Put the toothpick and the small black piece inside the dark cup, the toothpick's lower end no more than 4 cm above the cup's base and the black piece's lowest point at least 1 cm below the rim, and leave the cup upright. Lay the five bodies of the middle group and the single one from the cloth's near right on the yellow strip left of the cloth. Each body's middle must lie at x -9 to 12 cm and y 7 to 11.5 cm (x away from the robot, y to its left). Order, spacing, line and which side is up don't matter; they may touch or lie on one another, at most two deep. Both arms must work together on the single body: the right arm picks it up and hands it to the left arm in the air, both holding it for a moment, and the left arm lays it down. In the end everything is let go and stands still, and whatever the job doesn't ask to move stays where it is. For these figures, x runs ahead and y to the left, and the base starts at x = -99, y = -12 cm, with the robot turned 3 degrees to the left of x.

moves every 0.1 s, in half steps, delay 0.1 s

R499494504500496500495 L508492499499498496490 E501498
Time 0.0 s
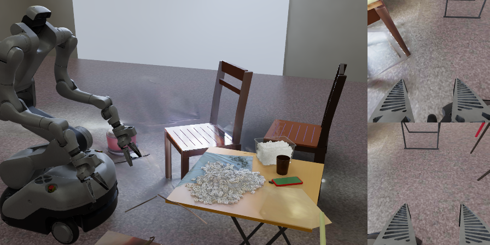C520 R395753677549586483466500406119e285648726 L427759788544589487468502405119e322648833 E500533

R500488506501492497495 L516480499499498490490
R499484509501488497500 L521474499498496488495
R494488508499490498500 L517480500499496490500
R494488508499490498486 L517478500498496488481
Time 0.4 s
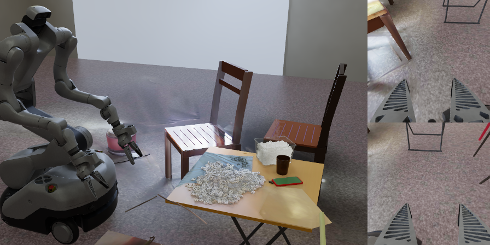C520 R396750678551585485472500404114e283648724 L430755787549586487470502405108e319648833 E500533

R495488510501490497486 L520476502498496488481
R497484510501488497494 L520476502498496488492
R498484511501488497500 L520474502498498488500
R497484510501488497500 L520474504498498488500
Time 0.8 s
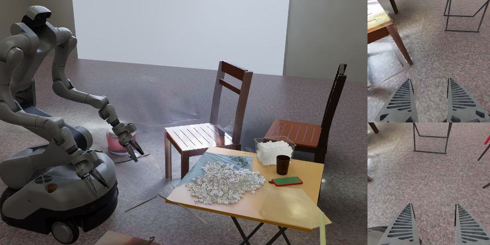C520 R396747679554583490479501402098e279648721 L433750786556581486472502404089e316648833 E500533

R496486512501488497500 L520476504498496488500
R496490508500492500500 L514484504499496490500
R497490510500492500488 L514482504499496490481
R498486511501490497488 L518478504500496489481
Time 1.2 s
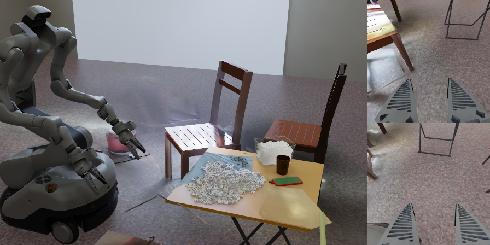C520 R396744681556583493486502401094e276648717 L436746786562577485474502403080e314647833 E500533

R497484510501488497493 L522474503500496487491
R498484511501488497500 L521474499498498488500
R500482511501488496500 L518474498498498488500
R500482513501488496500 L519474500498496488500
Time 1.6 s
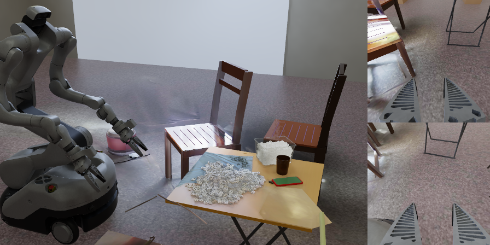C520 R395741682557582498493502400086e274648714 L440742786568572486477503403069e312647833 E500533

R501486508499492498500 L515480501499496490500
R501486510499492498488 L515482499499498490481
R500486513501490497488 L517480500499498490481
R498484511501488497494 L519476500498496488492
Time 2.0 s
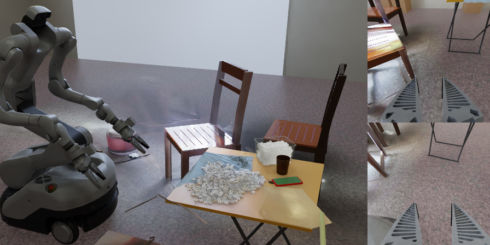C520 R395739684559581502499502400073e271647711 L444737786574566486479503402048e310647832 E500533

R500482511501488496500 L519476500498496488500
R500482511501488496500 L516478499498496488500
R500482511501488496500 L516478499498498488500
R501484508501490497500 L513482500499498492500e503500509
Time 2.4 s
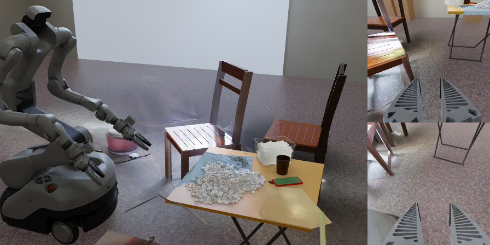C520 R395735686560580507508503400073e269646707 L448732785579559487482502402050e310647832 E500533

R501484508501490497487 L513482500499498492481e505500509
R501484508501490496487 L517478500498498488481
R503480508499488496493 L519476500498496488491
R499482509499488498500 L518478498498496488500
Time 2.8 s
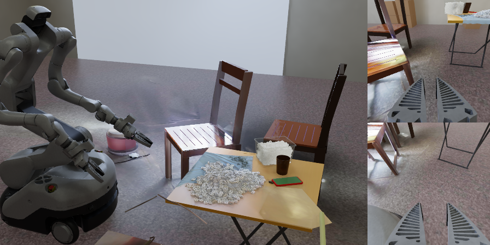C520 R395732688561579511515503401059e267646703 L451728785583554488484503401030e310647832 E500533

R501480508501488496500 L520476497498496488500
R501480510501488496500 L520474497498496488500
R500486506501492497500 L516478497499498490500
R500484506501492497488 L516478497499498490482
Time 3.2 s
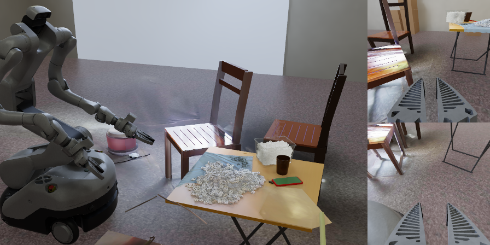C520 R395729689561577516522503402059e266644700 L454724785587547489486502401030e310647832 E500533

R501482508501490496488 L516476499499498490482
R501480510501488496494 L518472498498498488491e510502505
R501480510501488496500 L520472497498496488500e513502506
R501480508501488496500 L521472499496496489500
